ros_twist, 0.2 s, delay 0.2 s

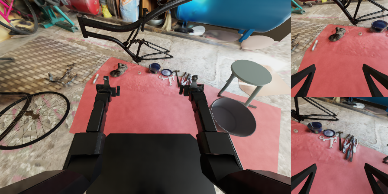R 613 -282 310, 85 -12 -51, -5 -99 16, 99. L 611 276 308, 86 10 -51, 1 -99 -16, 99. Base. Camera 219 26 846, 49 0 -87, 0 -100 0

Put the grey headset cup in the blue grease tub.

right_twist: {linear: {x: -0.006, y: -0.001, z: -0.037}, angular: {x: 0.00, y: 0.06, z: -0.01}}
right_gripper: {position: 0.099}
left_twist: {linear: {x: -0.005, y: 0.001, z: -0.038}, angular: {x: 0.00, y: 0.05, z: 0.01}}
left_gripper: {position: 0.099}
cmd_vel: {linear: {x: 0.000, y: 0.000}, angular: {z: 0.00}}
